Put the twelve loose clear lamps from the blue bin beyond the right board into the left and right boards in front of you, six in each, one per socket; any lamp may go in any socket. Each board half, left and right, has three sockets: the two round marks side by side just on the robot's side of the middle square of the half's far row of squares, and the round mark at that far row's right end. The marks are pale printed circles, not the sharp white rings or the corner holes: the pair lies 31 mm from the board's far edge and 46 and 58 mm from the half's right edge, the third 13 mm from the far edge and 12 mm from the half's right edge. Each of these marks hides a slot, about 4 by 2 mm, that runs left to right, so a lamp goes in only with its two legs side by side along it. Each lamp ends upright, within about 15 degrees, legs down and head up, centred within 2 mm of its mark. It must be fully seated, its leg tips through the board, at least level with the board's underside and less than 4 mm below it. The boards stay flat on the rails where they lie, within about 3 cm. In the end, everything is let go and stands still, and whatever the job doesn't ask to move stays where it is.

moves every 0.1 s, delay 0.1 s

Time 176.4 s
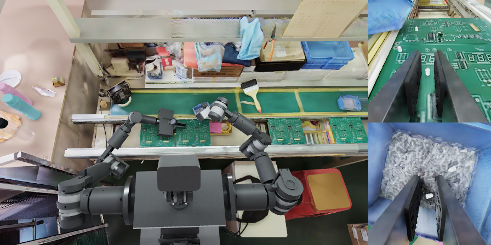C568 R534794379482596522578500562012e598742322 L507798360592540499500499400011e406765300

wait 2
R500500500500500500495
R500500500500500500495
R500500500500500500495
R501500500500500500495
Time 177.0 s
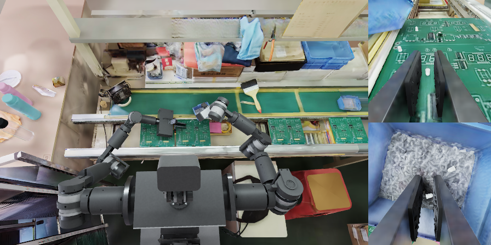C568 R535794379482596523578500562009e598742322 L507798360592540499500499400011e406765300

R500500500500499500495
R500500500500500500508
hold
hold
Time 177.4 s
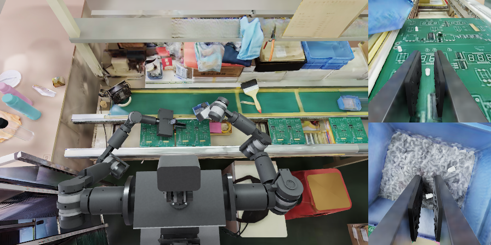C568 R535794379482596523578500563009e598742322 L507798360592540499500499400011e406765300

hold
L500500500500500500495
L500500500500500500495
L500500500500500500496
hold
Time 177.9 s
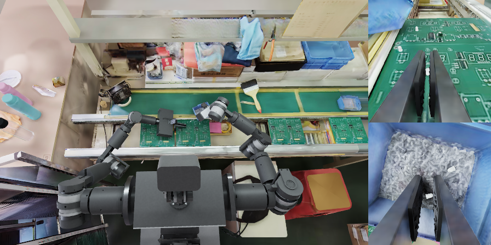C568 R535794379482596523578500562009e598742322 L507798360592540499500499400002e406765300

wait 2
R499499500 L500499499500499500508
R500498500499502500500 L500498499499499501500
R500489500496509503500 L495495499490496503500
R500480500494515505500 L491492499482492505500
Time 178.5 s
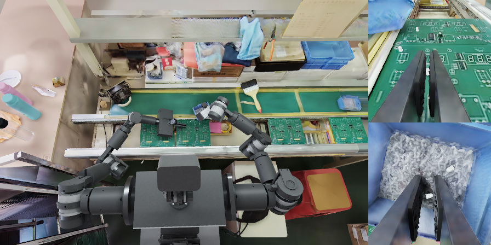C568 R535792379482596521582503557009e597741323 L506797360591542500503492400002e404765300

R499477493489528508500 L482492500470485508500e483495506
R497476486484539510500 L475492502460479511500e482493509
R495490476482543510500 L471492504459476512500
R494504468481545509500e488523488 L471491504459475511500
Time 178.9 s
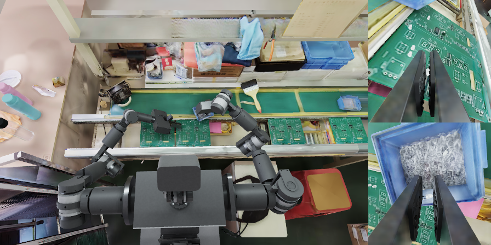C568 R534784374478597511598521504009e594741323 L497793360585553499534444425003e399763302

R495513464480545507500e488528484 L471492503459473511500
R494514464480544506500 L471491504460471512500
R494514466480542505500 L469493504463471514500
R495514468479542503500 L466495504465471516500
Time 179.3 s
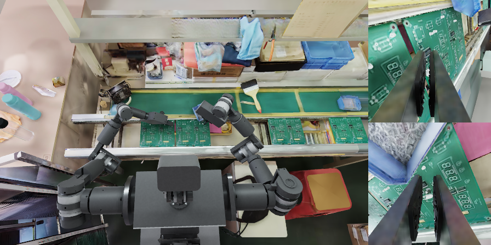C568 R532790359473596498574520436009e590750317 L484790360576565496565424491003e397759306

R496516476483534502500 L462500506472472520500
R497518484486526501500 L460504506478475524500
R499517492489520500500e504505495 L459508506484479527500
R499515498492515499500e507501499 L458510507488482529500
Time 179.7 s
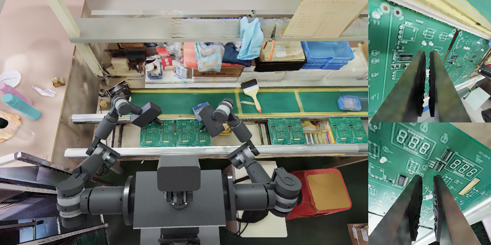C568 R531796352470595490540503408009e588756312 L467792362551586494579456543003e397752313

R501510500496508500500 L458510507491483529500
R500506500 L459510507493483529500
R500503500 L471509504495485523500
L483508501497487517500
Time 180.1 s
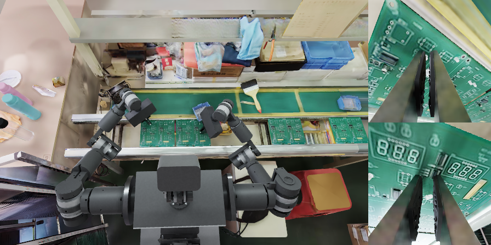C568 R531799352469594489532499405009e590756312 L451797364516598491575494566003e401744319

Re507496503 L493506499499493508500
Re508496504 L499504500
L500503501
hold
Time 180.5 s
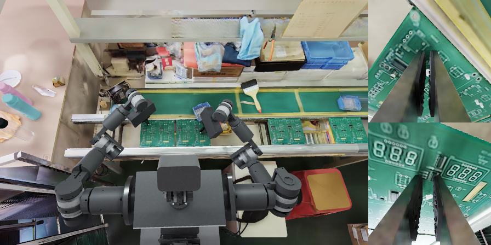C568 R531800352469594488533499406009e592756313 L449799364510599490571500571003e403742320

hold
hold
L499501501
L498503502
L498502501
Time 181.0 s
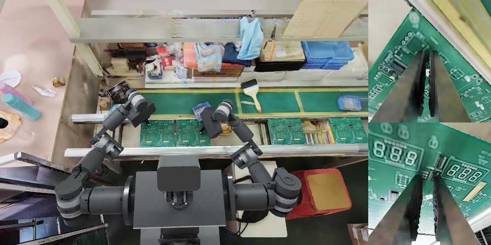C568 R531800352469594488533499406009e592756313 L449799364510599491571500570003e403742320

hold
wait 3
L500502500
L500503500
L500502500
